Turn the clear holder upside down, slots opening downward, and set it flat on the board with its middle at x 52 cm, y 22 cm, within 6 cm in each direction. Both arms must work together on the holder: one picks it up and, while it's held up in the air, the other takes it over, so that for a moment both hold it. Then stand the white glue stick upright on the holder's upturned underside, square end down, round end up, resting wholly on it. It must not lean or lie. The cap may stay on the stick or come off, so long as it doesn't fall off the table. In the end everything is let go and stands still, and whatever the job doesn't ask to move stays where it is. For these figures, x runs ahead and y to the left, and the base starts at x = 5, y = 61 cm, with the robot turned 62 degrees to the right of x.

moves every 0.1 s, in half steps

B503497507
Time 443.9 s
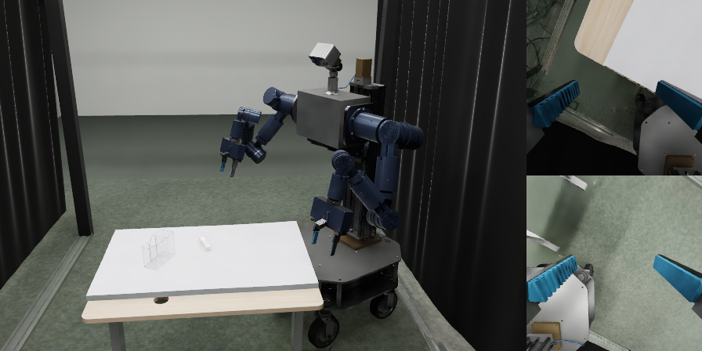C520 R453699804477596484444500583092e478677858 L551701615480597487446500584091e611678628 E500548

B506494512
B509491516
B512489520
B513488521
B513487521
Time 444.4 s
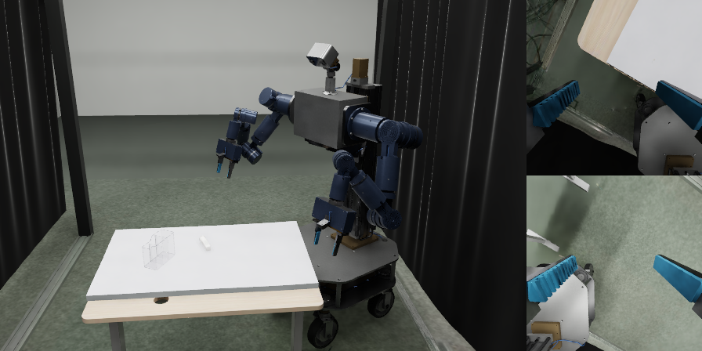C520 R448699799477596483440500580092e472677855 L553701614480597486443500582091e612678630 E500548

B513487521
B512487521
B512487521
B512487521
B513487522
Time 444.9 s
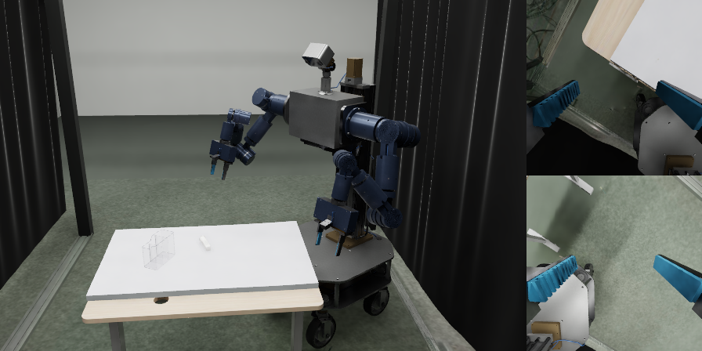C520 R442699794478596482437500578092e463677850 L555701613481597486439500579091e613678632 E500548

B513487522
B513487522
B513487522
B512487521
B512487521
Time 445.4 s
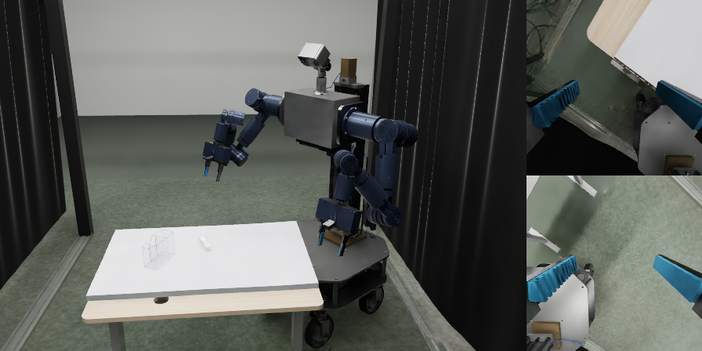C520 R435699787479596481433500574092e452677844 L558701613482597485435500576091e615678634 E500548

B512487521
B513487521
B513487521
B513487522
B512487522
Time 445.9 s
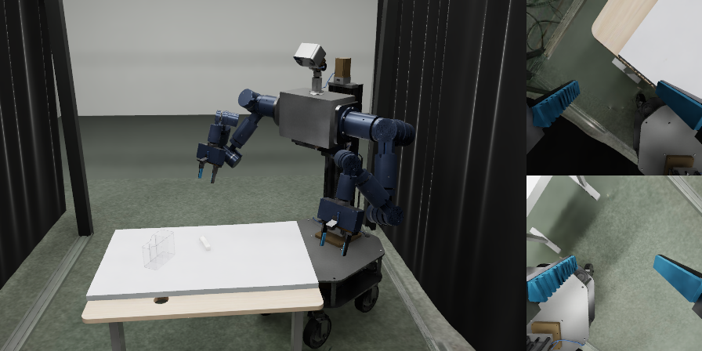C520 R429699780480596480429500571092e443677838 L560701612483597484431500572091e616678637 E500548

B512487522
B512487522
B512487521
B513487521
B513487521
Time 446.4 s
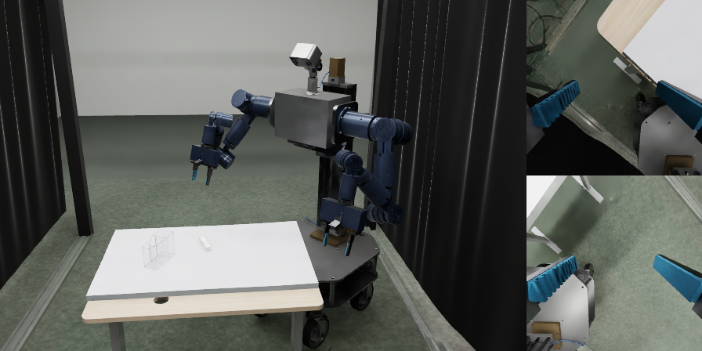C520 R423699774481596479426500567092e435677833 L563701612483597483428500569091e617678639 E500548

B513487521
B512487521
B512487521
B512487521
B512487521
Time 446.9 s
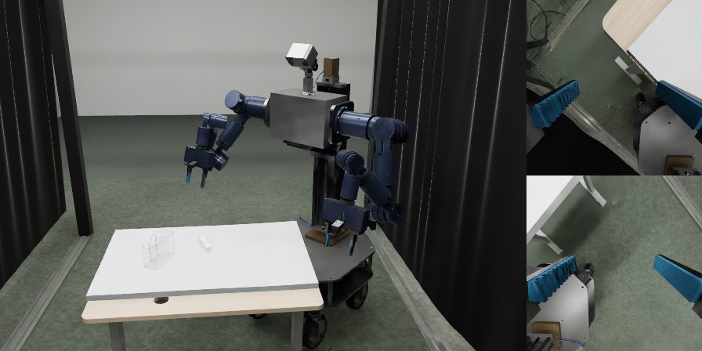C520 R417699766482596478422500563092e426677825 L565701612484597482424500565091e618678642 E500548

B512487522
B512487522
B512487522
B512487522
B512487521
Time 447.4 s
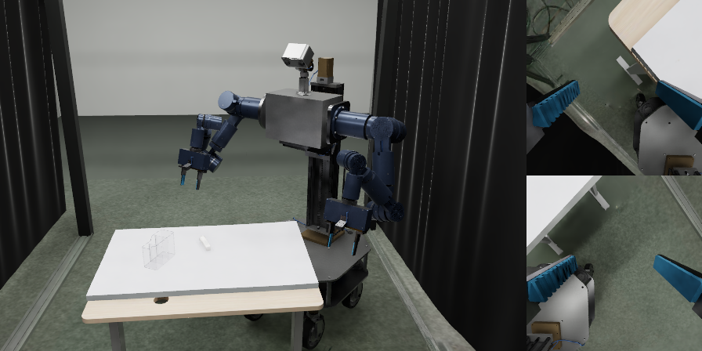C520 R412699758483596477419500559092e418677818 L568701612485597481421500561091e619678645 E500548

B512487521
B512487521
B512487521
B512487521
B512487521
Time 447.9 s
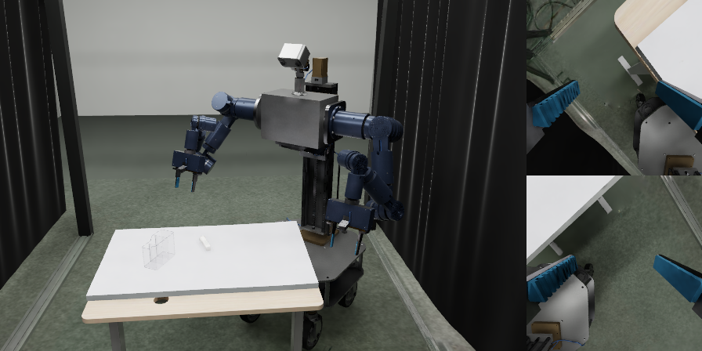C520 R408699751484596477417500555092e411677811 L570701612486597481418500558091e619678647 E500548

B512487522
B512487522
B512487522
B512487521
B512487521
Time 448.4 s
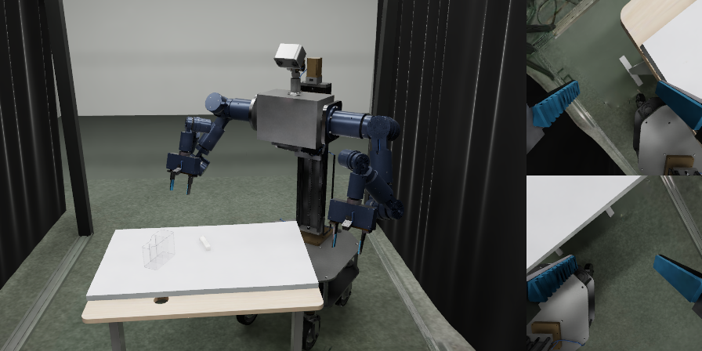C520 R403699742486596476414500551092e403677802 L572701612487597480415500553091e620678650 E500548

B512487521
B512487521
B512487521
B512487522
B512487522
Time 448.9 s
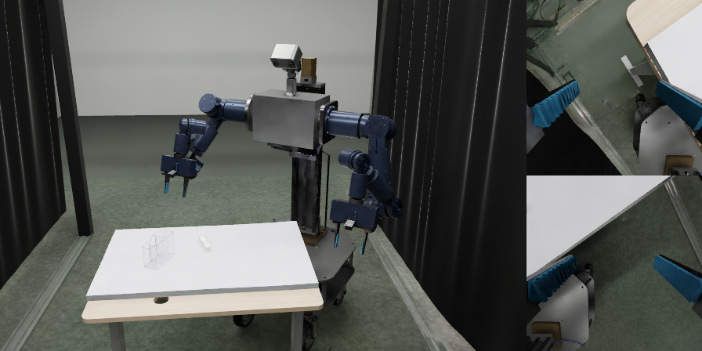C520 R399699734487596475411500546092e396677794 L575701613488597479413500549091e620678652 E500548

B512487522
B512487521
B512487521
B509490516
B505493510
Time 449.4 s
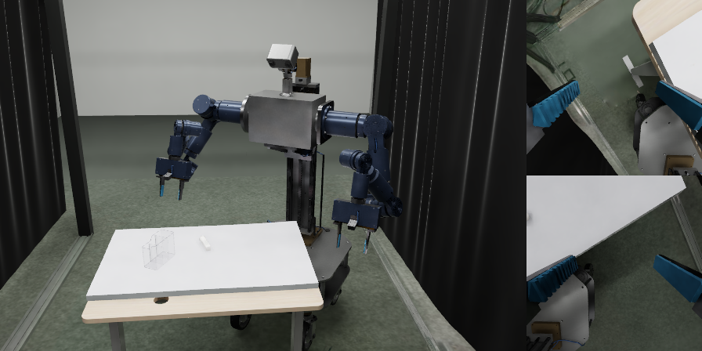C520 R396699727488596475409500542092e390677786 L577701613489597479411500545091e621678655 E500548

B503495506
hold
hold
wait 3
R505498482
R508496462498502501500
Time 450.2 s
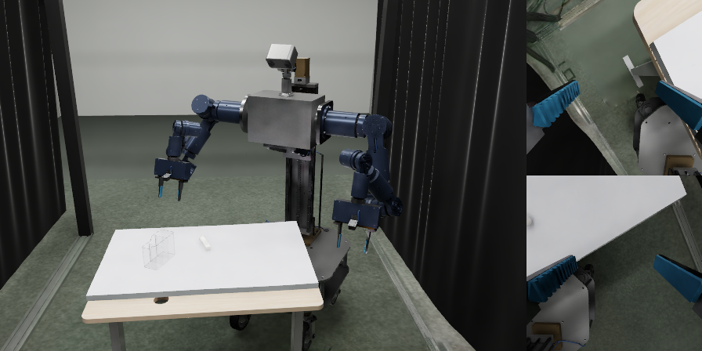C520 R396698724488596474409500542092e389677783 L577701613489597479410500544091e621678655 E500548

R513492440495508503500e484480454
R518490422494510505500e483472442
R519486408492510506500
R524484395490514507500
R526484389490514507500
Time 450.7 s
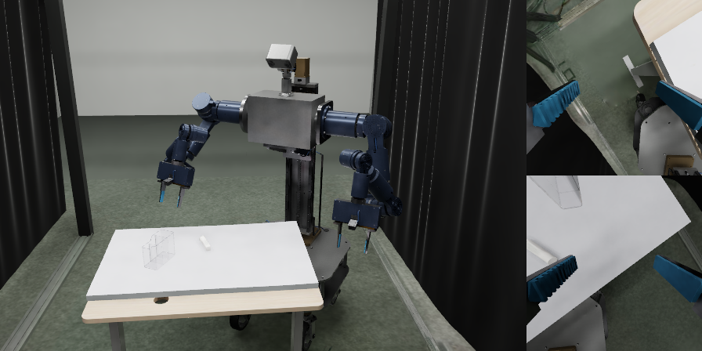C520 R401695699479593470415498553092e391671762 L577701613490597479410500544091e621678655 E500548

R526482389489512505500e517466416
R526482389489512505500e517460421
R526484389492514506500
R525486387492514506500
R525488387490514507500
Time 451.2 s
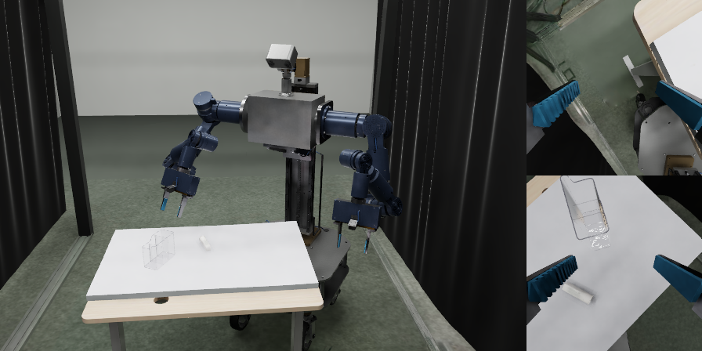C520 R407692668470589466423499564092e399662741 L577701613490597479410500544091e621678656 E500548

R520494392490514507500
R519498393490512507500
R510510408491510504500
R504518427495508503500
R497520453e532498484
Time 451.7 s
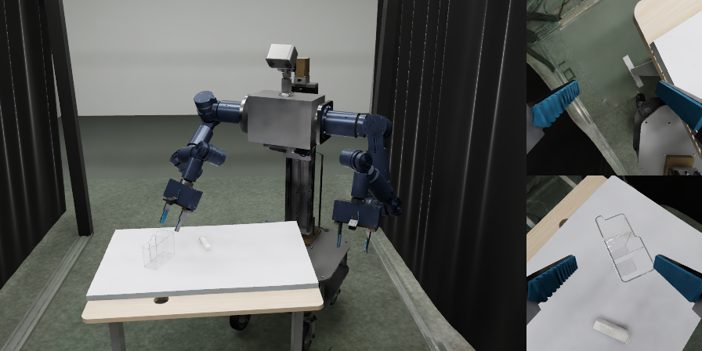C520 R410694644462585463430500572092e409654729 L577701613490597479410500544091e621678656 E500548

R494520474e523510498
R497514490
R501502497
hold
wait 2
R490504507502490499500
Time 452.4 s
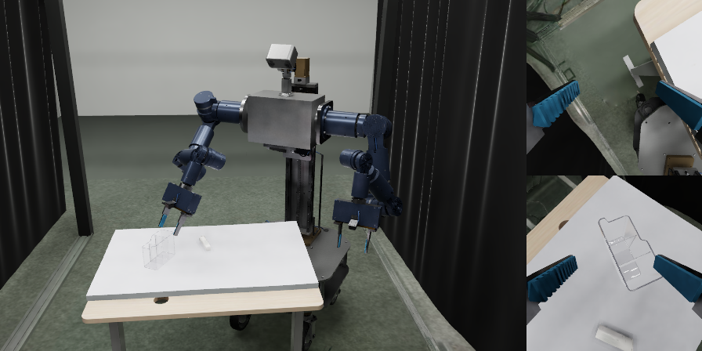C520 R409696642463585463429500570092e411655729 L578701614490597479410500544091e621678656 E500548

R481504511504482498500
R468512516505472496500
R460518517506462495500 Le529488486
R465540501508460494500 Le536484483
R479556484508460494500e479510521
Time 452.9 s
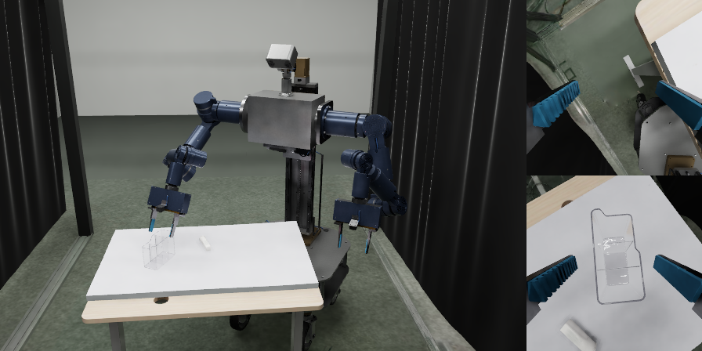C520 R401703643480589458410499543092e399658737 L578701613490597479410500544091e625676654 E500548

R486552480505480496500e504512507
R490546480
R495532485 Le538480482
R497522490 Le541476480
R499510494500498500460
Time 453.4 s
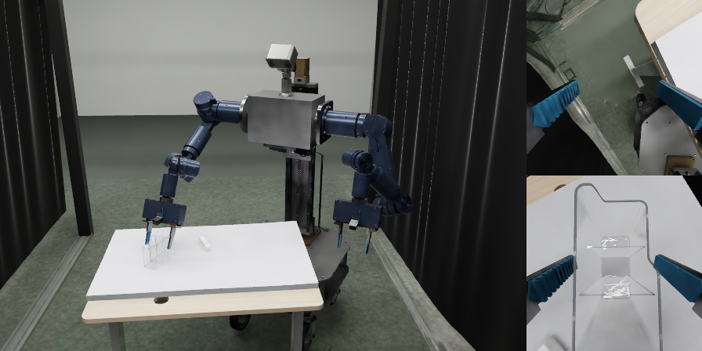C520 R400712639483589459408501538082e401660737 L578701613490597478410500544091e629674652 E500548

R499502498500498500460
R500500500500500500460
R500500500500500500460
R500500500500500500460
R500502500500500500460
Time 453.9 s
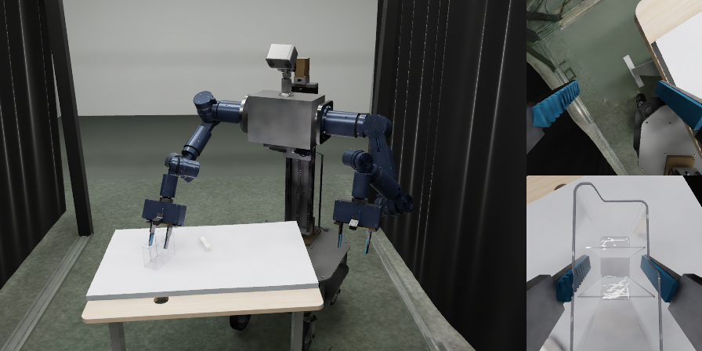C520 R399712639483589458407500538060e400660737 L578701613490597479410500543091e629674652 E500548

R502482499 L481496503504500507500
R504464500 L465490506506502513500
R511442499495500489490 L451486508514504524500
R521426498489500478490 L442482508519504535500e511496499
R544420499485500465490e493506508 L432476511524504544500e512500505
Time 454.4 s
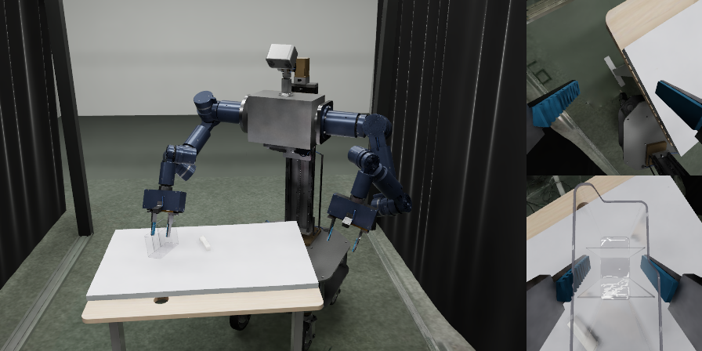C520 R404698639494588453408514537060e399658737 L566697615467594491414475545091e628674652 E500548

R565418497481498456490e501516511 L426474512526506549500
R587432495477496453490 L419474513527506551500
R599448498479498452490 L419474513527506551500
R606462499481498452490 L420472514527506551500
R610472498479498452490 L420472514527506551500
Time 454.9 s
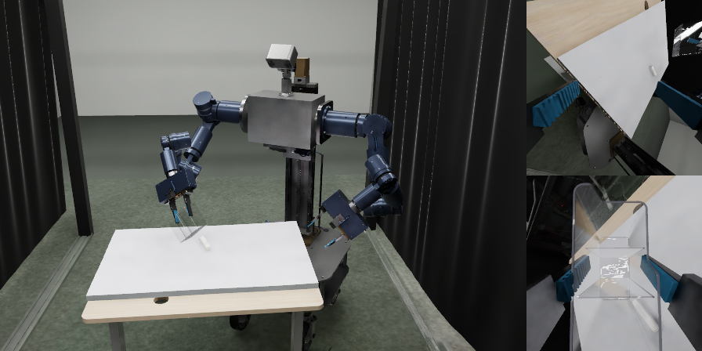C520 R429682638532571437424559528060e403667743 L544690619427567515441428537091e622678657 E500548

R612482497479498452490 L420472514527506551500
R615488498479498452490 L421474516528506549500
R615490498479498452490 L421474516528506549500
R615490498479496452490 L421472516529506550500
R611490499481498451490 L425474519529506550500
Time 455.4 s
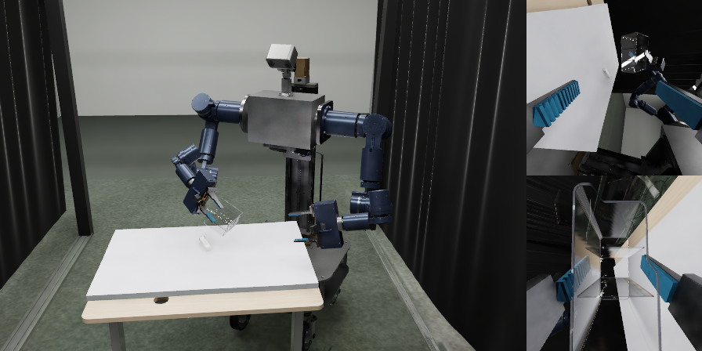C520 R458678637557539428454588512060e419681753 L524684623408525531480404518091e611682663 E500548

R608488498482498453490 L426476518526506549500
R590490498483498461490 L433480517522504540500
R575492499488500466490 L439482516518504529500
R555496500495500480490 L453488514510502515500
R538496500498500492490 L466492512
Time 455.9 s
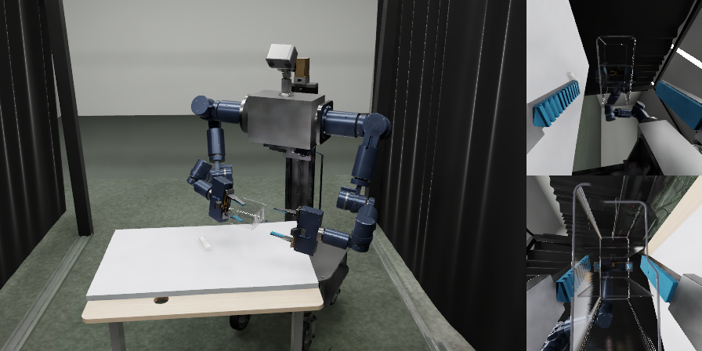C520 R481675637566509425486599499061e436687762 L507679627407488536514401501091e599681665 E500548

R518496500e496500502 L483496506
R504500500e487500502
R497504499
hold
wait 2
L488500503
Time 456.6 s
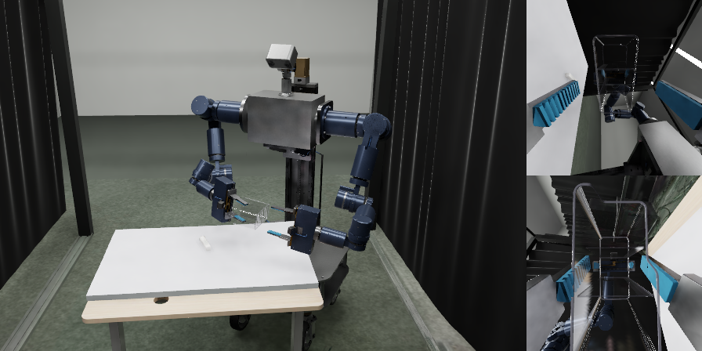C520 R483676637566508425486599499061e436687762 L505678628407487536514401501091e597681666 E500548

L476498510
L460496515
L447494519501500497500
L448492521
L452494521
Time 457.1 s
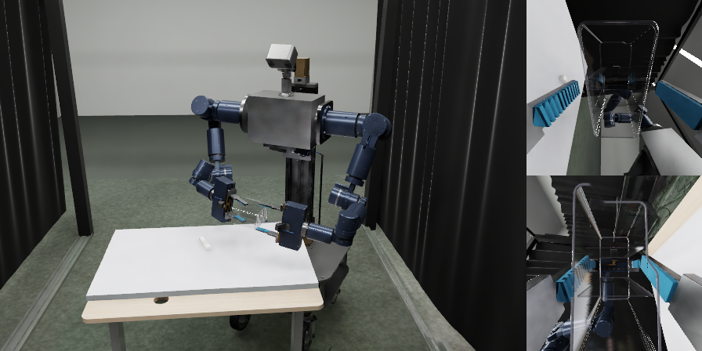C520 R483676637566508425486599499061e436687762 L494677632407489536513401501091e591681668 E500548

L463496516
L474496510
L488498503500500500460
L498500501501500502460
L500500500500500500460
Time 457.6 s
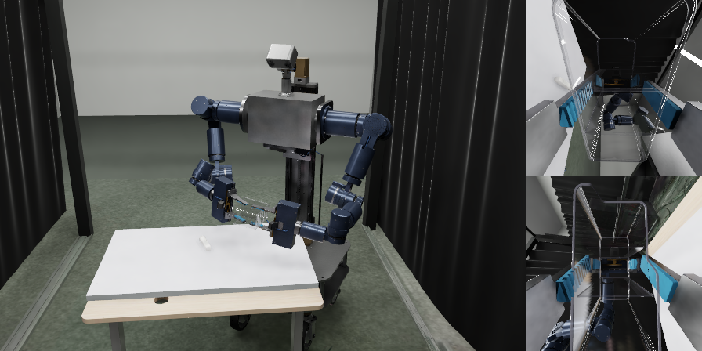C520 R483676637566508425487599499061e436687762 L488676634407488536513401501060e588681669 E500548

L500500500500500500460
L500500500500500500460
L500500500500500500460
hold
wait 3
R500500500500500500533
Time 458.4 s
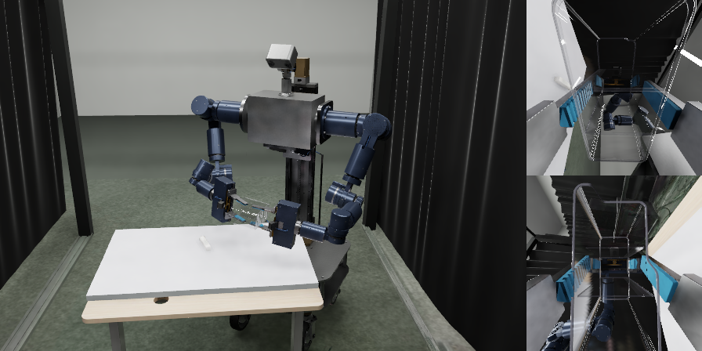C520 R483676637566508425487599499065e436687762 L488676634407488536513401501060e588681669 E500548

R501500502500498500533
R500500500500500500522
hold
hold
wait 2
R487498515 L520506495
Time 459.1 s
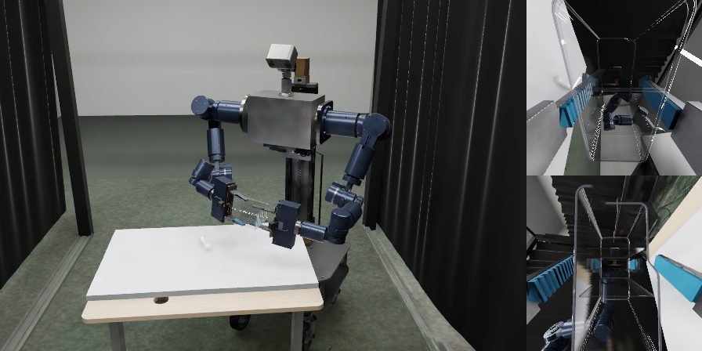C520 R482675637566508425487599498092e435687762 L489676634407488536513401501060e589681669 E500548

R475498530 L540510487
R459502544500496509500 L539514492490502480490
R451502555500492518500 L530518501482502462490
R448512554500486536500e414494511 L521522507475502454490
R447520550500482551500e399482494 L519524511474504446490
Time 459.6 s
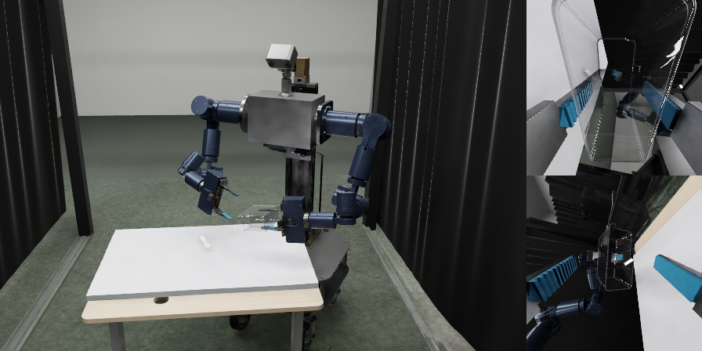C520 R470676650569521431467594496092e421687767 L497681634409521537483402513060e594681666 E500548

R444530545500480555500 L515524513471504445490
R447538541500480555500 L512526512469504446490
R448542539499480554500 L510528511471504445490
R449546536499480554500 L508528507471504445490
R449546536501480553494 L508528503472504447490
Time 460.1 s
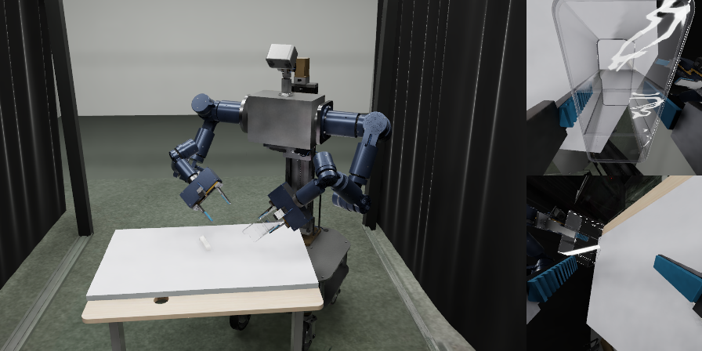C520 R457687661561556444426566485091e402679763 L501689638437572528438431538060e589673655 E500548

R449544536502480555494e435458489 L508528503472504447490
R448546534500480555487e436456491 L505526502471504445490
R447548533499480554488 L504526500473504444490
R452550530499480554486 L504524500474504446490
R455552526499480552488 L504524500472504447490
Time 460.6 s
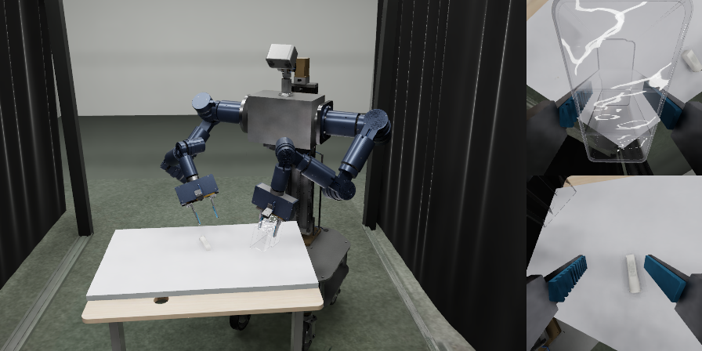C520 R444701670535582454408521468068e390670760 L502697638484599507416483551060e572658649 E500548

R464550517499484545485e466464490 L503538501480504463490
R475548508500488538487e465460484 L501552502490502478490
R483540497499492521500 L503550501495500489490
R496532493501496506500 L500538500
R500518496e490490498 L500520500
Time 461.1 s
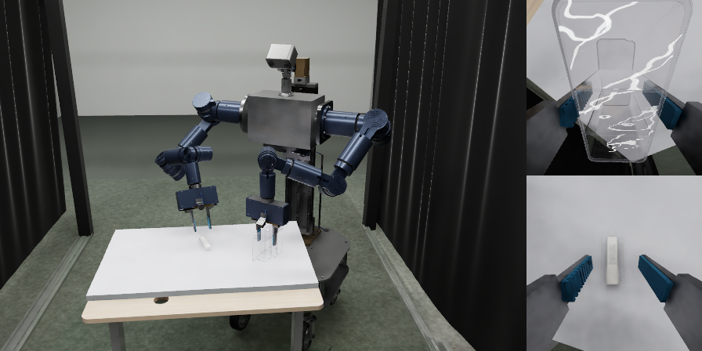C520 R439712672519588457408501461055e386665759 L502708639499600499415500553060e566655652 E500548

R500504500e488488499 L500506500
hold
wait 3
L500504500
L500506500
L500504500
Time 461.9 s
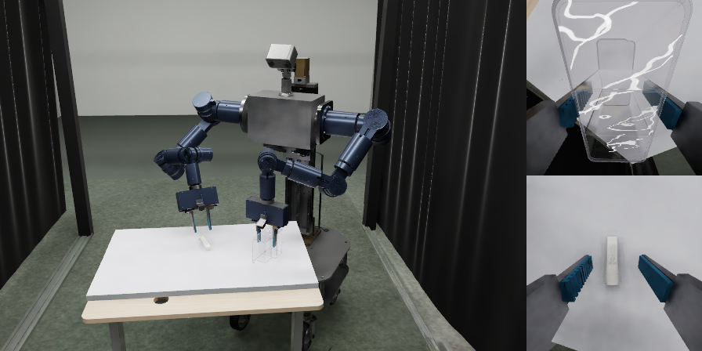C520 R438712672519588457408500460055e385664758 L502709639499600499415500553060e566655652 E500548

L500504500
hold
L500504500
L500506500
L500506500
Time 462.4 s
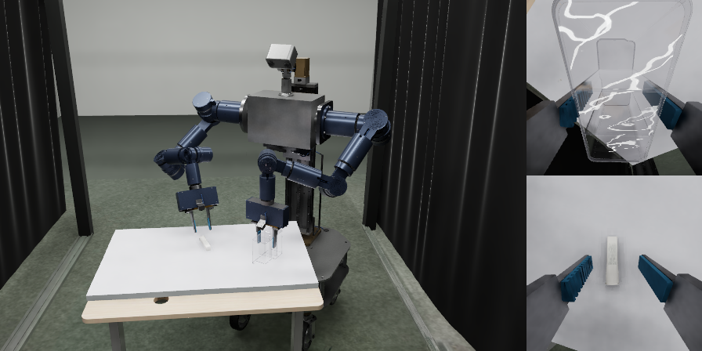C520 R438712672519588457408500460055e385664758 L502710639499600499415500553060e566656652 E500548

L500504500
L500504500
L500504500
L500506500
L500506500
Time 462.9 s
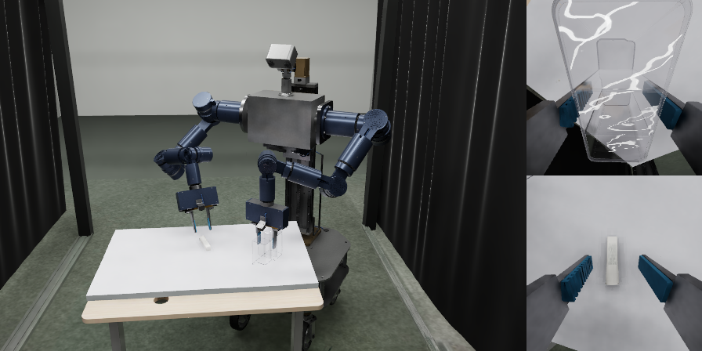C520 R438712672519588457408500460055e385664758 L502711639499600499415500553060e566656652 E500548

hold
L500504500
L500506500
L502506499
L502504499
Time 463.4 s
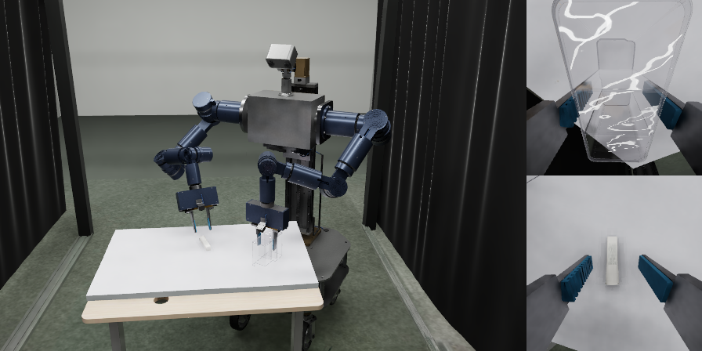C520 R438712672519588457408500460055e385664758 L502712639499600499415500553060e566657652 E500548

L500504500e498508510
L500504500e496508511
L499504503
L500500500
L500500500
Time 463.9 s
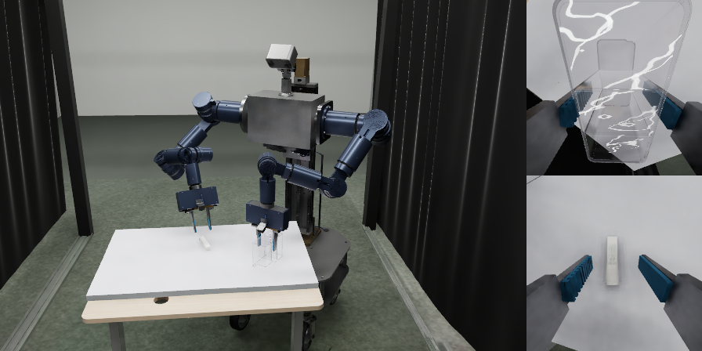C520 R438712672519588457408500460055e385664758 L502713638499600499415500553060e566658654 E500548

hold
L500498500
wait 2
R501504497 L500500500500500500532
R503508496 L500498500500500500532
R505512496 L500498500500500500522
R506514495e481478494
